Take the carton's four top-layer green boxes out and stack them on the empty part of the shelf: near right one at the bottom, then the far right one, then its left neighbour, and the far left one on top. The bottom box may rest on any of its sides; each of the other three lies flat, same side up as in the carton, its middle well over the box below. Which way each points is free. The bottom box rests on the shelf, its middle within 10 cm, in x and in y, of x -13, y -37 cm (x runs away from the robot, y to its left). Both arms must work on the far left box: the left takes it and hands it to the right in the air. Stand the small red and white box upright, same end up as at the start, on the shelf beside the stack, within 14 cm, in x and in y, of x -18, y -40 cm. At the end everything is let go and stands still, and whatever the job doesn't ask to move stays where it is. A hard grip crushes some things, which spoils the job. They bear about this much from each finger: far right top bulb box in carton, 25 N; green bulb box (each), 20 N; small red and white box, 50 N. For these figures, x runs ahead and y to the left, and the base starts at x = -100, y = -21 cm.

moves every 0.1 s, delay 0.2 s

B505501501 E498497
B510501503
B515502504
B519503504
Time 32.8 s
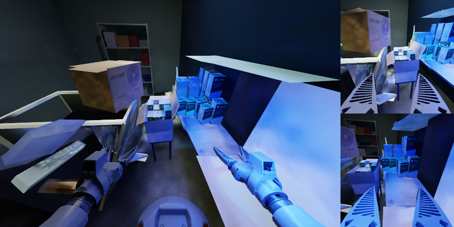C535 R571611329499535594600497502119e551560168 L440608328500536593600504499119e440556165 E500536

B521504505
B521504505
B521504505
B522504505
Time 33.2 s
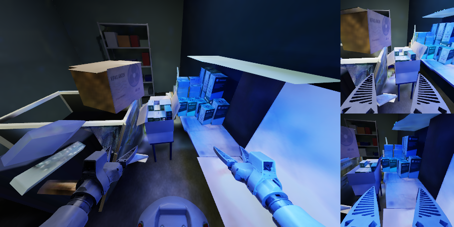C536 R571613328498535594600497504119e553562166 L439610325498536593600504500119e441558163 E500536

B522504505
B522504505
B522504505
B522504506
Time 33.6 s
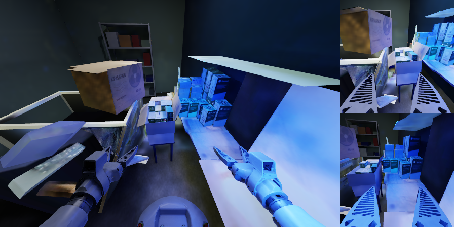C536 R565613327500535594600497501119e544562165 L434610326500536593600504498119e433558164 E500536

B522505506
B522505505
B522505505
B522504505
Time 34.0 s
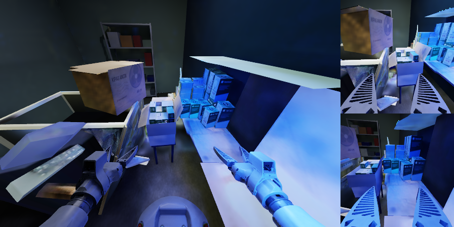C536 R573612329499535594600497502119e553561167 L441609327500536593600504499119e441557165 E500536

B522504505
B522504505
B522504505
B522504505
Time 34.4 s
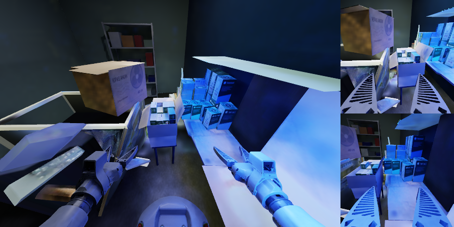C535 R573610328498535594600497503119e555559166 L442607325499536593600504500119e444555163 E500536

B522504506
B522504506
B522504505
B522505505
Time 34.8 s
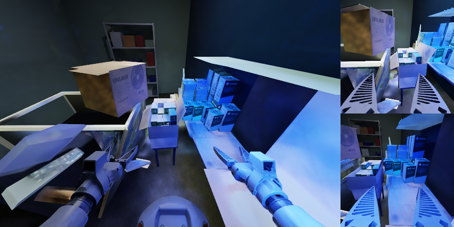C536 R569612327499535594600497502119e548561165 L437609326500536593600504498119e436557164 E500536

B522505505
B522505505
B522504505
B522504505
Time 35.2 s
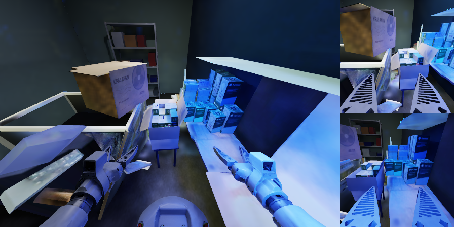C536 R570614328499535594600497503119e551563166 L439611326499536593600504499119e440559163 E500536

B522504505
B522504505
B522504505
B522504506
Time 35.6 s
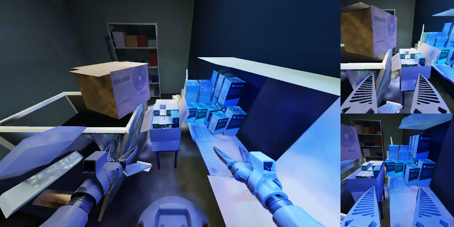C536 R570613328499535594600497502119e550563167 L439610327500536593600504499119e439559164 E500536

B522504506
B522504505
B522504505
B522504505
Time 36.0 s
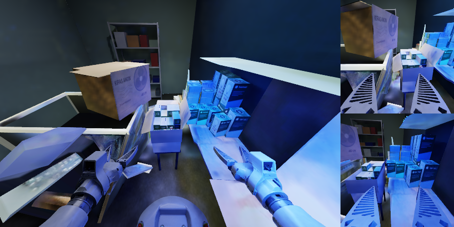C536 R571611328499535594600497502119e551560166 L440608326500536593600504499119e440556164 E500536

B522504505
B522504505
B522504505
B522504505
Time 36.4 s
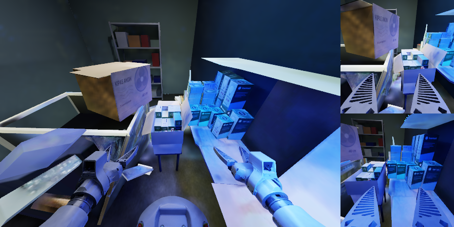C535 R570612330499535594600497502119e550561168 L439609329500536593600504499119e438557167 E500536

B522504505
B522505505
B522505506
B522505506
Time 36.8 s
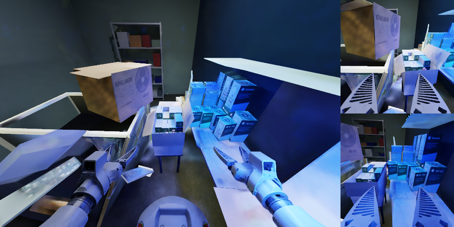C535 R573613327502535594600497500119e548562166 L442610330502536593600504496119e437558167 E500536

B522504505
B522504505
B522504505
B522504505
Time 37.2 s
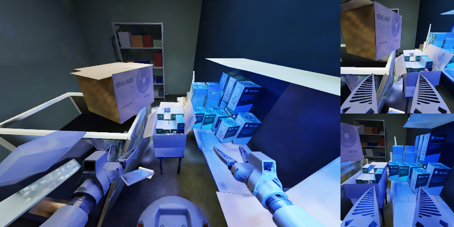C536 R570612328499535594600497502119e549561166 L439609327500536593600504499119e438557164 E500536

B522504505
B522504505
B522504505
B522504505
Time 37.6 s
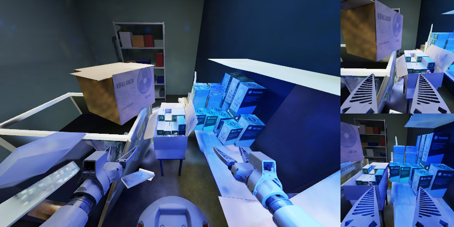C536 R570613326501535594600497500119e547562164 L439610327502536593600504497119e436558164 E500536

B522504506
B522504506
B522504505
B522504505
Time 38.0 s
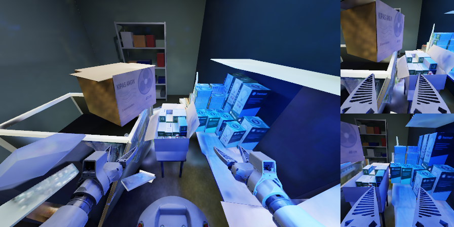C536 R568612328499535594600497502119e549561167 L437609327500536593600504499119e437557164 E500536

B522504505
B522504505
B522504505
B522504506
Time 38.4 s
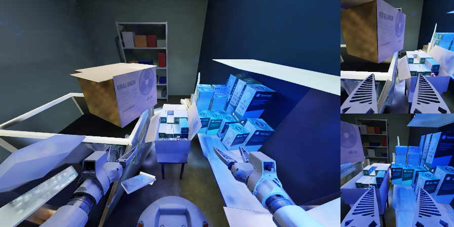C535 R572613329499535594600497503119e552562167 L440610327499536593600504499119e441558164 E500536

B522504506
B522504505
B523504505
B523504505
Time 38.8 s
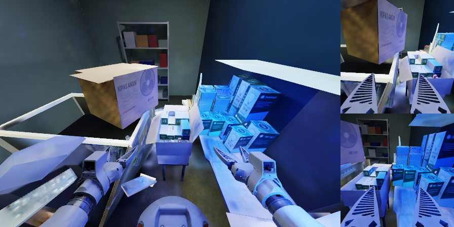C536 R569612333499535594600497502119e549562171 L437609331500536593600504499119e437558169 E500536

B523504505
B522504505
B522504506
B522504505
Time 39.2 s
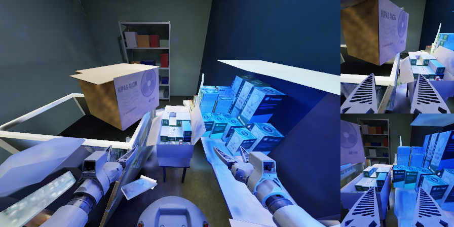C536 R572613330498535594600497503119e553562168 L441610328499536593600504499119e441558165 E500536

B522504505
B522504505
B522504506
B522504506
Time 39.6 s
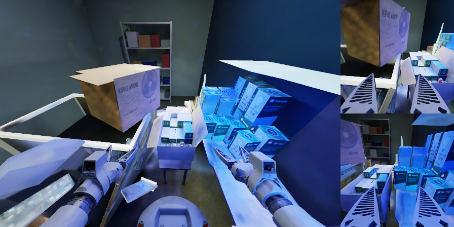C535 R571612328499535594600497502119e551561167 L440609327500536593600504499119e440557165 E500536

B522504505
B522504505
B522504505
B522504505
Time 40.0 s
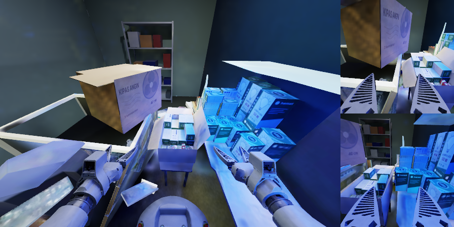C536 R571612325499535594600497502119e551561164 L440609324500536593600504499119e439557162 E500536

B522504505
B517503504
B513502502
B508502501
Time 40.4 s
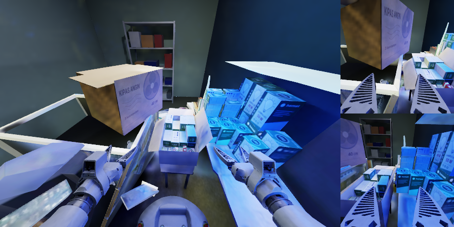C536 R572615327499535594600497502119e552565165 L440612325500536593600504499119e440561162 E500536

B505501501
hold
hold
hold
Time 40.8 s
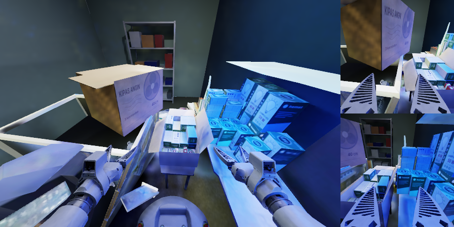C535 R573612327500535594600497501119e551563166 L442609327501536593600504498119e439558165 E500536

hold
R493501509
R485502518499499500500
R480500526499497500500
R478498530499497500500
R479497530
R480497531500498500500
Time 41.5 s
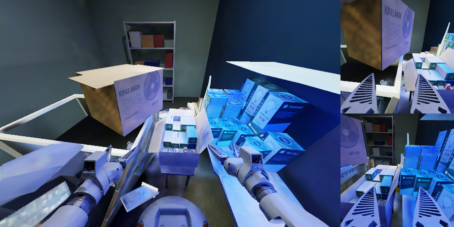C535 R566614334498538593600498503119e553572171 L442609327501536593600504498119e439558165 E500536

R480499531499497500500
R480499532
R481501533499499499500
R483503533499499500500
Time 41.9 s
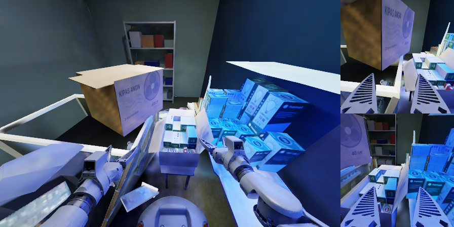C535 R557615345495540592600499506119e554587184 L442609327501536593600504498119e439558165 E500536

R484502534499499500500
R487506534498500500460
R489508535498501500460
R490509534498501500474
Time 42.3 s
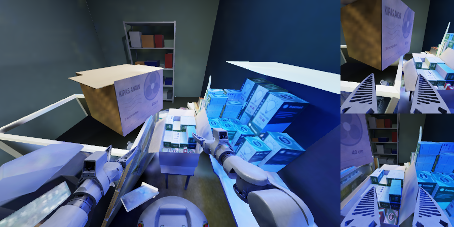C535 R550618357493542590600499508109e552599201 L442609327501536593600504498119e439558165 E500536

R492511534498502500500
R495513534497503499500
R495514533497503500500
R498515533497503500500
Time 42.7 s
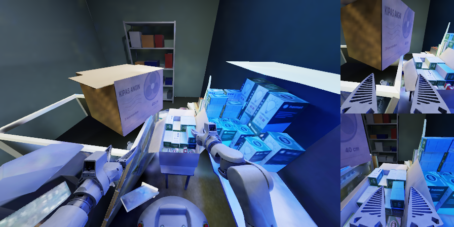C535 R546623370495546589600500506073e548605218 L442609327501536593600504498119e439558165 E500536

R500517532497504500500
R503518532497504500500
R504518531497504500500
R505518531497505500500
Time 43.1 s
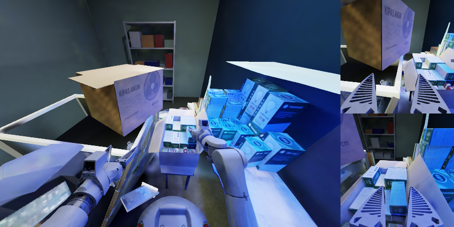C535 R545631382499551586600500501073e543606232 L442609327501536593600504498119e439558165 E500536

R505517531497505500500
R504517527498504500500
R504515522499503499500e503499521
R504514517498503499500e506501517
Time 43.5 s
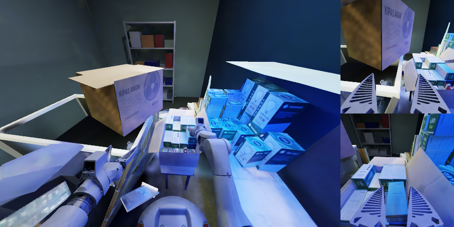C535 R547640394504555583600500495073e539604243 L442609327501536593600504498119e439558165 E500536

R504510514
R503507512
R501504507
R500504504
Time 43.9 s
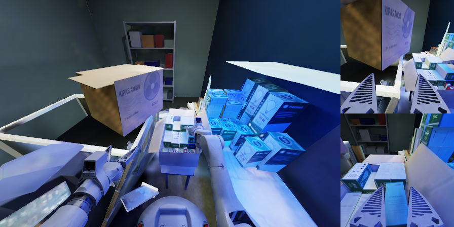C535 R548646399507557582600499492073e540604249 L442609327501536593600504498119e439558165 E500536

R501505504
R501506503
R500505503e510503503
R500504503500501501500e511503503
